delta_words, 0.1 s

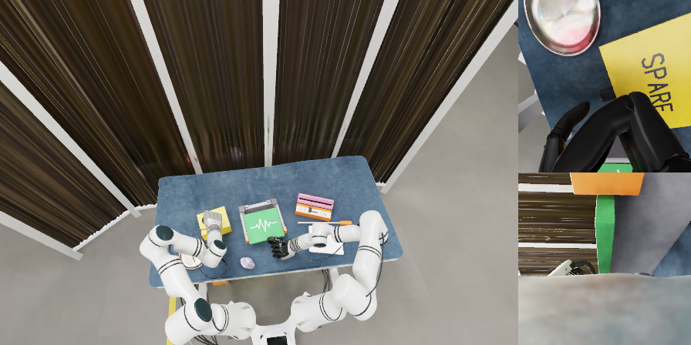R 6 1226 433, -79 -1 61, 0 100 2, 18, tips -16 98 105, -35 116 133, -30 86 77, -42 85 60, -61 80 54. L -240 1190 470, 0 98 -18, 1 18 98, 36, tips 11 92 115, 33 122 142, 31 83 84, 45 84 68, 61 80 58. Camera 1296, -2 83 55, 100 3 0

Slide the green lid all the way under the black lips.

R right 3 up 9 near 15 tipaway 0 open 7t500500500i500499500m500500500 L right 0 open 4t500500499i500499500l500500500
